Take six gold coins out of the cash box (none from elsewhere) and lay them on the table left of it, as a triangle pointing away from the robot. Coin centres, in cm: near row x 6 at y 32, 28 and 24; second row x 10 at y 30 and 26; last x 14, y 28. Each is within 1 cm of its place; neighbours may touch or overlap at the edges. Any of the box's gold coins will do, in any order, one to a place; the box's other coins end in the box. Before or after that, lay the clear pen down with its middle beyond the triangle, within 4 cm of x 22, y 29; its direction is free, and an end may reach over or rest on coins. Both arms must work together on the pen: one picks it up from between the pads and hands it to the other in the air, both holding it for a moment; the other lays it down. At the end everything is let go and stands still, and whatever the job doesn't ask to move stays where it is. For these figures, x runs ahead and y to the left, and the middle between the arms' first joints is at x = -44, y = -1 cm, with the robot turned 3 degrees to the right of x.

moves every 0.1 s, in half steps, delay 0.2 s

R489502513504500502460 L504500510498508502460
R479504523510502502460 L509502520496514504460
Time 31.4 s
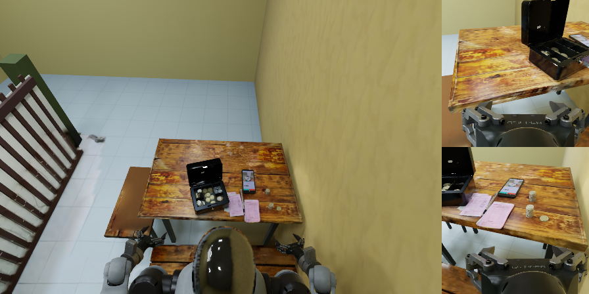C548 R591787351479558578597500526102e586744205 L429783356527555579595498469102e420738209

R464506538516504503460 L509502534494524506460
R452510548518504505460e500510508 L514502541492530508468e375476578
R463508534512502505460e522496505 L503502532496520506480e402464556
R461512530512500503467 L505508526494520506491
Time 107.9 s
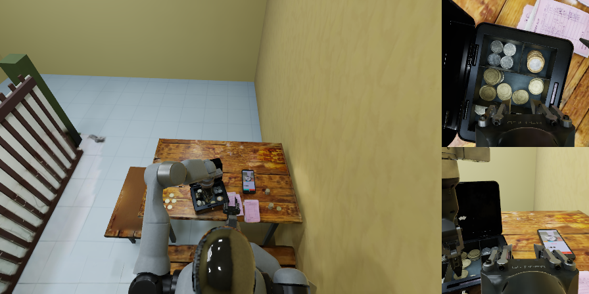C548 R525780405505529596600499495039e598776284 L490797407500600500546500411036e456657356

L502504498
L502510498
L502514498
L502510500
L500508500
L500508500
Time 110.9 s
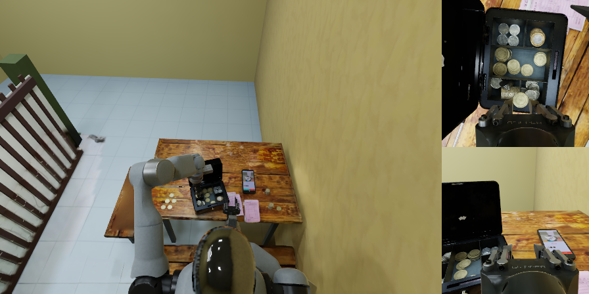C548 R525780405505529596600499495039e598776284 L476784407500600500535500406028e446647350

L422500493498516500490
L454500494498510500490
L456508494500510500490
L444514490500516500490e452506494
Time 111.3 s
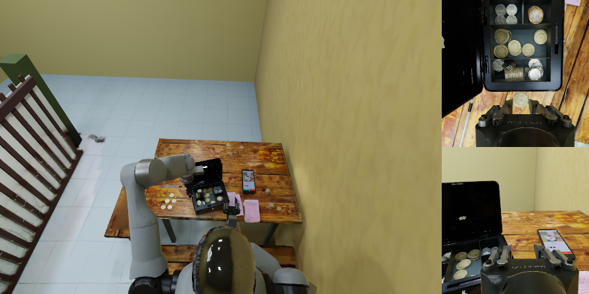C548 R525780405505529596600499495039e598776284 L464785406500600500526500403028e440645348

L423518485498514502490e440510491
L459512488498508498490
L471528483500510498490
L465546478500516500490
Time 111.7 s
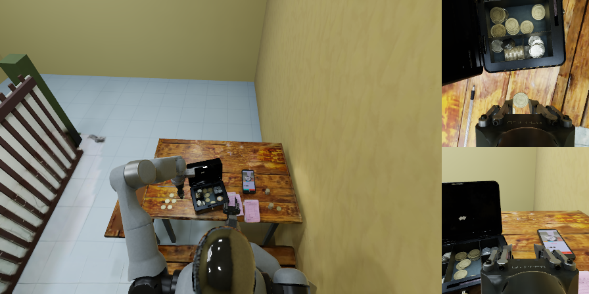C548 R525780405505529596600499495039e598776284 L453787405500600500516500401028e432646347

L457554468498516502490
L473536479498510500490
L485532489498504500490e480522507
L492534494e482526509
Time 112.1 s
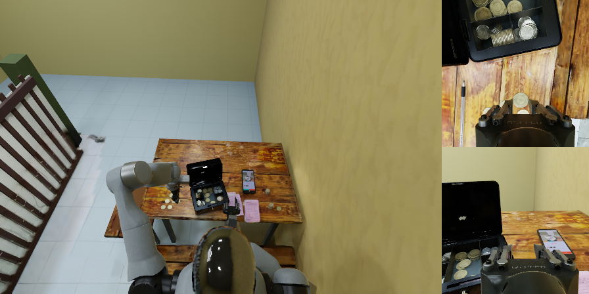C548 R525780405505529596600499495039e598776284 L446795401500600500506500400028e429649348

L496534494500502500490
L496526498
L496520500
L498516500500502498490
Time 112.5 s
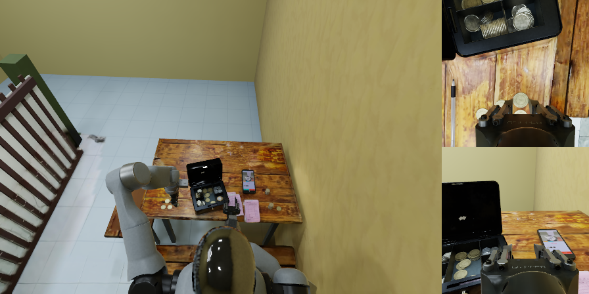C548 R525780405505529596600499495039e598776284 L444801400499600500505500400028e426654349

L498514500
L496514500
L496512500
L498512500
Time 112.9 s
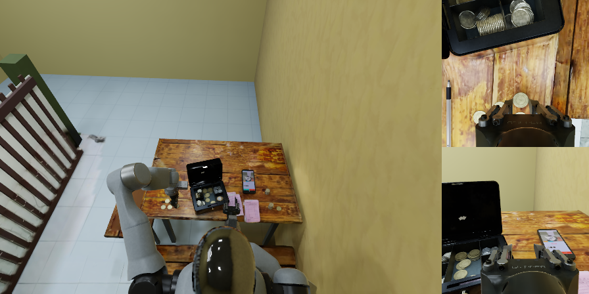C548 R525780405505529596600499495039e598776284 L444805399500600500504500400028e426656351

L498512500500502500490
L498506500
hold
hold
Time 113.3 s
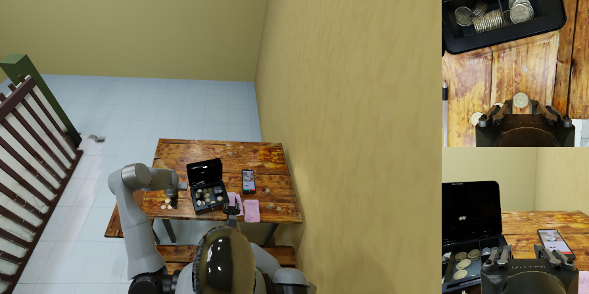C548 R525780405505529596600499495039e598776284 L443807399500600500503500400028e426658351

hold
L500500500500502500514
L500500500500500500511
L498478500500500500508
L496456500
L476426497
